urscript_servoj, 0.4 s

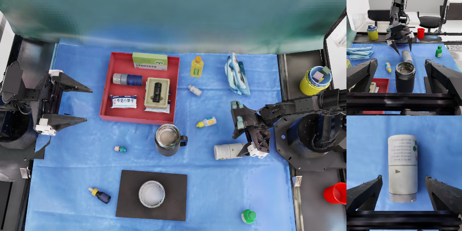R joints -14 -17 71 61 27 -68, -30 -234 54, -30 46 -84, 95 11 -28, 61. L joints -2 -59 69 1 -8 -1, -9 185 301, -3 -100 -6, -100 3 -1, 69. Camera -272 -29 942, 35 0 -94, 3 -100 1
servoj([-0.2458, -0.3045, 1.2388, 1.0585, 0.4773, -1.1852]) # right
rq_move(32) # right
servoj([-0.0314, -1.0335, 1.2120, 0.0106, -0.1405, -0.0093]) # left
rq_move(2) # left

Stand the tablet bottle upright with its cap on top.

servoj([-0.1693, -0.1597, 1.2370, 1.3829, 0.3900, -1.4740]) # right
rq_move(36) # right
